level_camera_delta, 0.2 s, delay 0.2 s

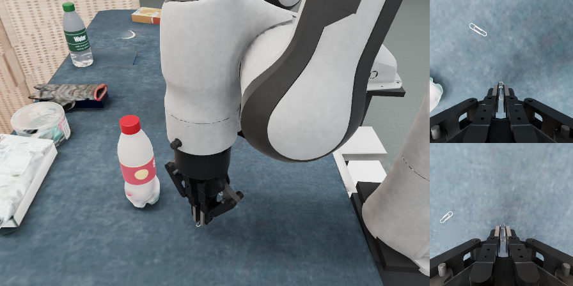R -12 419 667, -2 100 -1, -17 0 99, 7. L -17 420 332, -2 100 -1, 79 1 -61, 6. Camera 468, 0 64 77, 100 0 0

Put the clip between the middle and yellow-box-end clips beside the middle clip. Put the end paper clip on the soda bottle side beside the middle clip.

R509497499500502497493 L509495506501500498494
